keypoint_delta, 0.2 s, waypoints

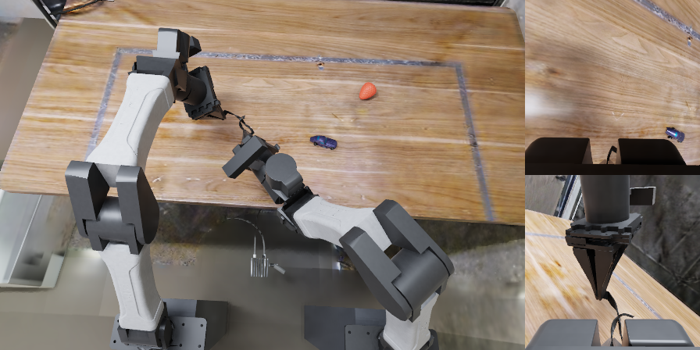R -25 689 373, -54 9 84, 71 -49 51, 1. L -87 681 416, 40 84 37, 87 -47 13, 1. Camera 797, 1 93 36, 100 -2 0

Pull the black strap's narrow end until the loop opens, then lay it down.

R500500500503498502497502498 L502498501492503503500498504
